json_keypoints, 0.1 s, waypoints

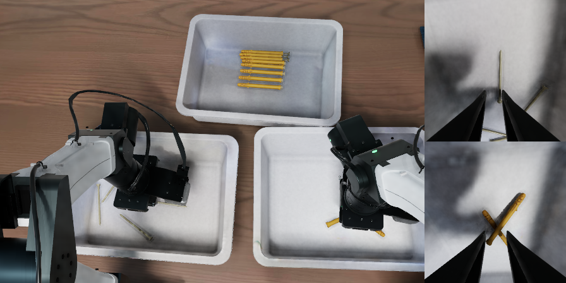R 208 -156 29, 0 -2 -100, -100 5 0, 33. L 220 226 22, -1 -17 -99, -100 10 0, 25. Camera -5 10 873, 37 12 -92, 8 -99 -10
{"right": {"points": [208.7, -154.0, 149.0, 234.9, -157.2, 29.0, 182.0, -154.7, 29.0]}, "left": {"points": [222.0, 246.4, 140.3, 197.8, 228.3, 22.0, 242.9, 224.0, 22.1]}}

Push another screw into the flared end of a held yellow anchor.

{"right": {"points": [209.8, -154.2, 144.9, 234.1, -158.2, 24.4, 180.6, -156.4, 25.4]}, "left": {"points": [213.4, 245.3, 134.0, 186.8, 227.6, 16.2, 232.0, 222.8, 15.4]}}
